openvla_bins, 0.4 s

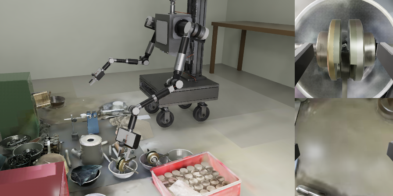R -542 -144 2498, -69 73 2, -31 -33 89, 82. L -151 359 1594, -27 96 1, -76 -22 61, 57. Base. Camera 1007, 0 -94 -34

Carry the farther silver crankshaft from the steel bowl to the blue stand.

128 128 128 128 128 128 255 128 137 131 128 128 127 178 128 128 128
